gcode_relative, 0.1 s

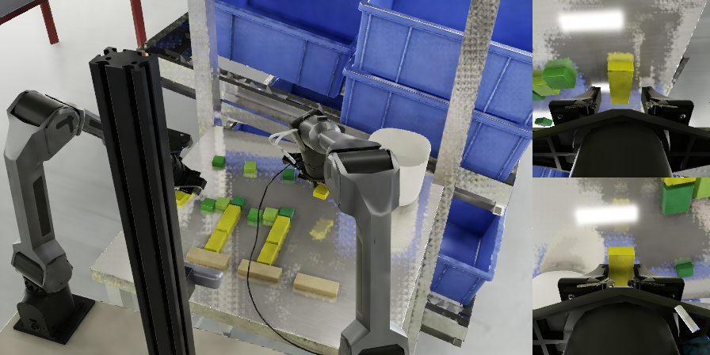R 432 -103 71, 42 -6 -91, 14 99 0, 26. L 379 213 23, 54 -7 -84, 12 99 -1, 54. Camera -555 -334 887, 74 27 -62, 34 -94 -1

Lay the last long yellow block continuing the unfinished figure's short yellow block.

T1 G91 G1 X-27.5 Y-7.3 Z0.8 A0.3 B-0.6 C1.4 S15.4
T2 G91 G1 X0.0 Y0.0 Z0.0 A0.0 B0.0 C0.0 S54.3
